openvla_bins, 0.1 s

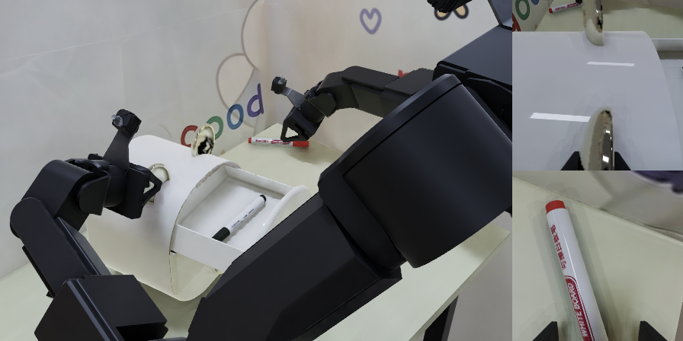R 75 -88 1478, -49 44 75, 41 -64 65, 44. L -158 20 973, 46 -1 89, 85 30 -43, 17. Camera 814, 0 -82 -57

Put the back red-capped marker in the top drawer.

128 131 130 128 128 128 113 128 128 128 128 128 128 16
